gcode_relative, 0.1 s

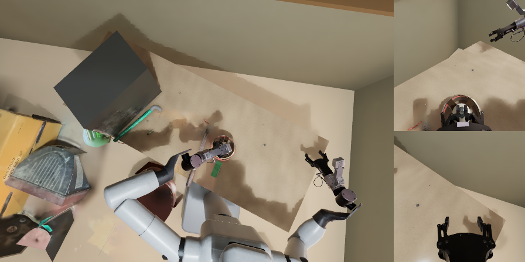R 465 -442 139, 76 29 -58, 37 -93 3, 71. L 432 56 180, 41 -65 -64, -85 -53 0, 11. Camera 367 196 1224, 12 2 -99, 15 -99 0

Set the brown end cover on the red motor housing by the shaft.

T2 G91 G1 X0.3 Y0.1 Z-0.2 A0.0 B0.0 C0.0 S0.0
